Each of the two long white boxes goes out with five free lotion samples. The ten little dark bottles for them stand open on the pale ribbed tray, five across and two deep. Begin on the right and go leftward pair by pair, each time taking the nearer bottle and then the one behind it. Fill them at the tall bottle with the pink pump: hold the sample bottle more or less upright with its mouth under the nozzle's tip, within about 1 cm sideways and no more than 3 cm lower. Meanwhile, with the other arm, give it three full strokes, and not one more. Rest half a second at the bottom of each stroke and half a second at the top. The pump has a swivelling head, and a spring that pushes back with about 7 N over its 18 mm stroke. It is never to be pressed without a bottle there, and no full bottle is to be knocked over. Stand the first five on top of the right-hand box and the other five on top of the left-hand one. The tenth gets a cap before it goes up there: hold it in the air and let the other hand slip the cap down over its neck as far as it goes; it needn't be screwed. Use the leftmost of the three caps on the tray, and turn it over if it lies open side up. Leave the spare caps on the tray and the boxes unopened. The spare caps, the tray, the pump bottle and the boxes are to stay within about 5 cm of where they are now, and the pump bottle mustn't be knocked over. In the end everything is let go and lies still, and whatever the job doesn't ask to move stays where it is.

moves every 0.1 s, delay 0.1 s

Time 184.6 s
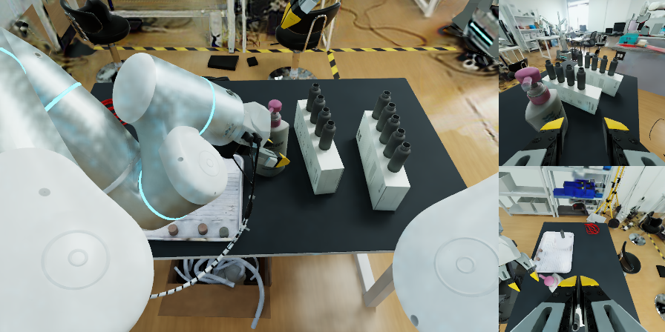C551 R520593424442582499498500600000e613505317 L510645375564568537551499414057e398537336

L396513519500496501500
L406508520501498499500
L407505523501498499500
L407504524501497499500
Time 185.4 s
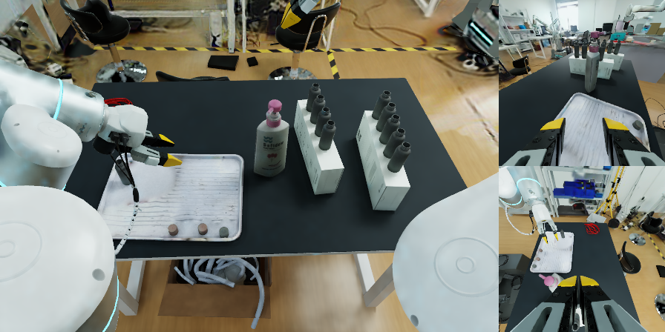C551 R520593424442582499498500600000e613505317 L450654384569566530541499409057e363544274

L414512516502500500500
L419516511502501500500e497514477
L423521506501501500500
L439522502
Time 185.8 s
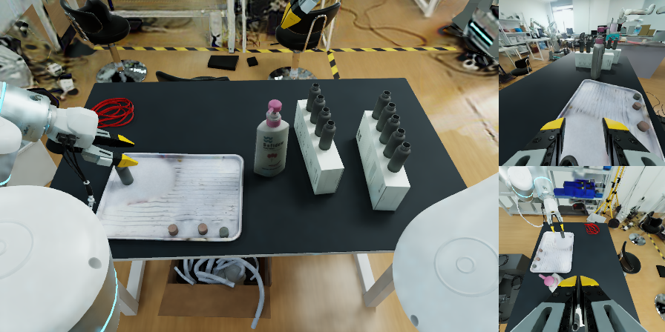C551 R520593424442582499498500600000e613505317 L422659387572564527536500407057e361547264

L456521498500499500500
L480513495
L491506498
hold
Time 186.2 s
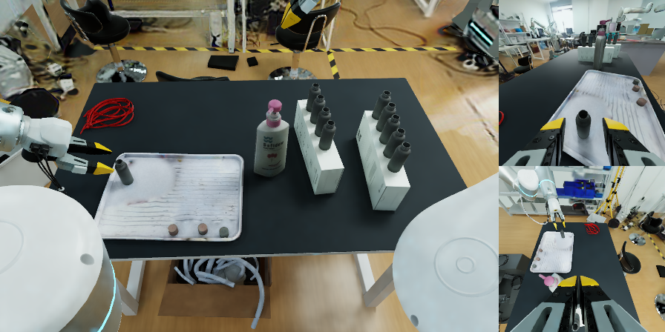C551 R520593424442582499498500600000e613505317 L411665386571564528536501407057e361551262

hold
hold
L506513502
L511525504
L515531503
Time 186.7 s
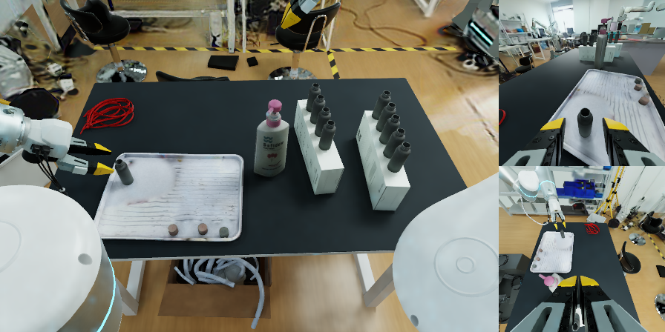C551 R520593424442582499498500600000e613505317 L413670387571564529537501407057e360555264

L515529503
L513525504
L512521503
L507512502499500500460
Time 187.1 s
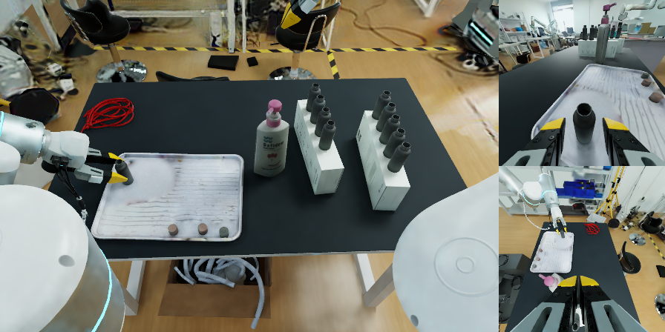C551 R520593424442582499498500600000e613505317 L417678389571564529537501407057e358560267

L503505500499500500460
L500501501500500500471
L500500501500500500480
L500500500500500500481
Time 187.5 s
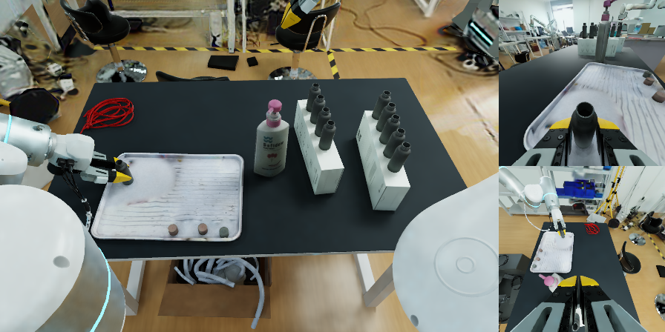C551 R520593424442582499498500600000e614505317 L418680389572564528537500407034e358561269

L500500500500500500481
R499506493 L512490500
R498512487 L524480499
R498520477 L547469498
R498523472 L561465497
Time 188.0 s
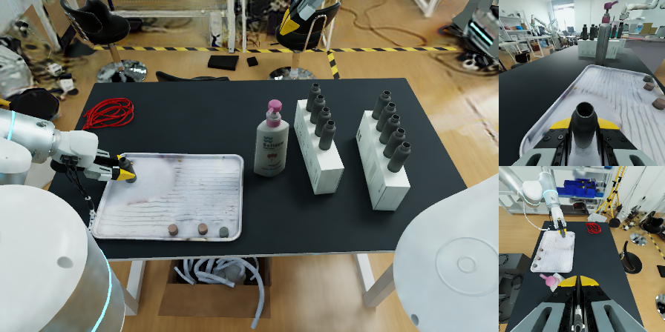C551 R519599418442582499498499600000e616506315 L427672389570565530539500408033e359558271

R497527465 L574466495500500500490
R495528464 L577469494499497501490
R496526468 L581474491497492501490
R497522472 L584477490496488502490
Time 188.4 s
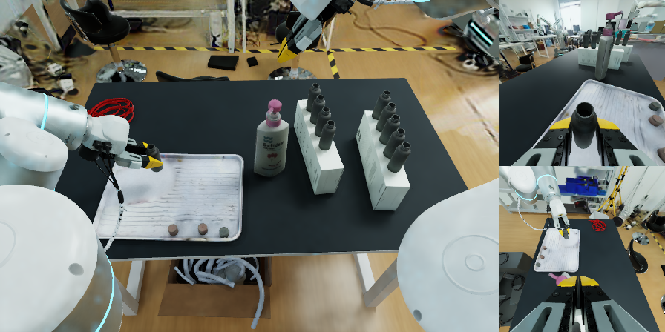C551 R517608407442582499498500600000e619507312 L447662390564567537550500414033e362551283

R498518481 L588482485495487503490
R499516486 L592486482494489503490
R499516490 L595489480493490504490
R499517491 L596490481493490504490
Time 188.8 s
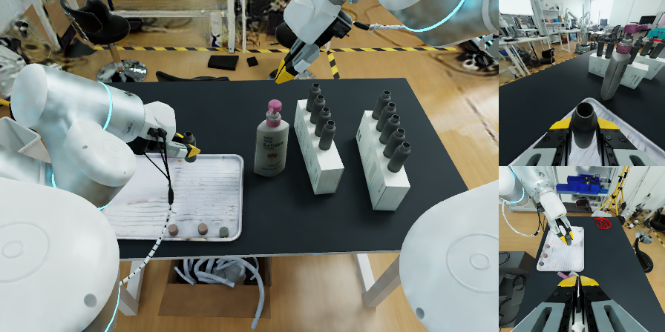C551 R517616400442582499498500600000e621509312 L475652391545573552577498436033e387535319

R499518493 L599491478493492504490
R499518495 L599490477493492503490
R499518497 L586488482495493501490e608474543
R499516499 L575485487497495500490e584483524
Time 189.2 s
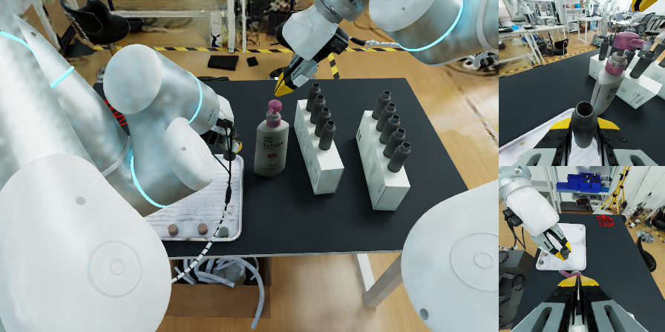C551 R517622399442582499498500600000e622510313 L497650388531579553587498451033e419523344

R499509500 L556487498
R500503500 L541488508500503497490
L516494510e501504504
L506495507e496506503
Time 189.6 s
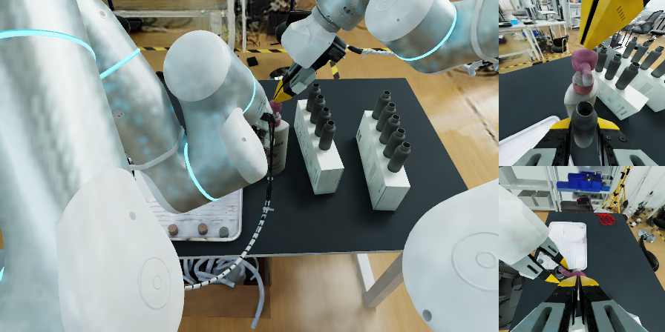C551 R517625398442582498498500600000e622511315 L511647390531579553588498452033e436519349

L506499499
L503500499
hold
hold
